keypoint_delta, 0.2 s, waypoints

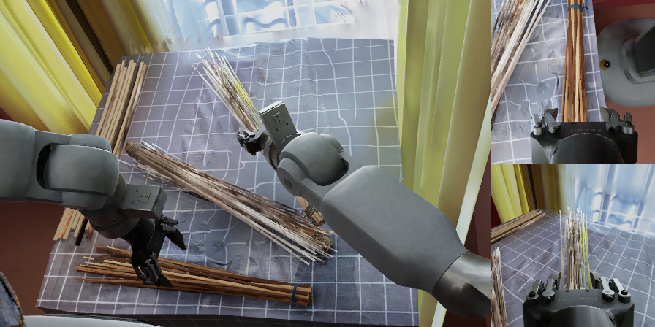R -156 773 663, -40 50 77, 89 0 46, 48. L -295 785 370, 14 99 -3, -23 0 -97, 72. Camera 858, -17 79 58, 98 21 0

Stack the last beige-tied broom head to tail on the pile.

R451502444478496458386496433 L500500500499500495501501504
